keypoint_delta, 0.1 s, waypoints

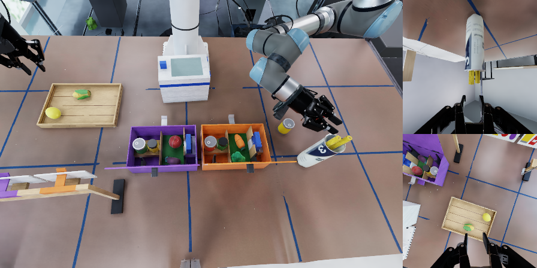R -534 498 465, 0 100 -1, -92 -1 -39, 40. L 457 509 280, 79 17 -59, 60 0 80, 40. Camera 793, 4 90 43, 100 -5 0

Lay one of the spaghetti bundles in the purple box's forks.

R500500499504500504496500500 L509526493499500500498500500
